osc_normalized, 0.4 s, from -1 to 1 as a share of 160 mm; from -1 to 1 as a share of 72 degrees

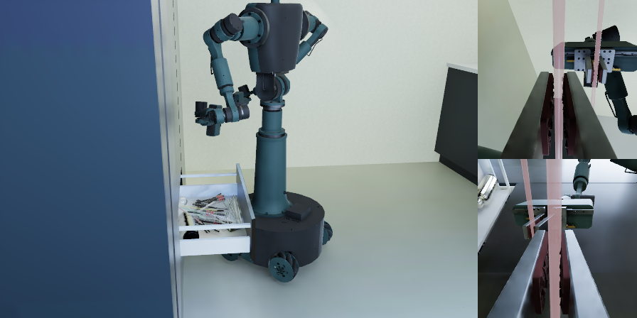R 305 1 418, -28 96 0, -1 0 100, 5. L 298 92 390, 28 -93 -22, 2 -22 98, 5. Base. Camera -986 1767 943, 54 -77 -34, -82 -57 0

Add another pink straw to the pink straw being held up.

[0.001, 0.001, 0.004, 0.000, 0.000, 0.000, 0.93, 0.186, -0.375, 0.189, -0.177, -0.018, 0.020, 0.94, 0.000, 0.000, 0.000]
